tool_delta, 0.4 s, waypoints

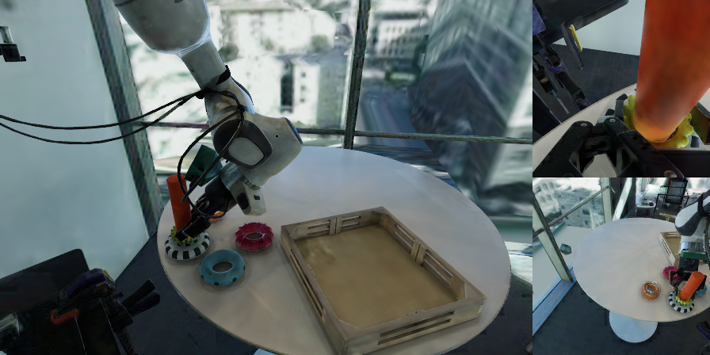R -199 435 562, -74 68 0, 1 1 100, 63. Camera 495, -1 48 88, 100 1 0

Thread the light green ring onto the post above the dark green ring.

R500501500500499500519
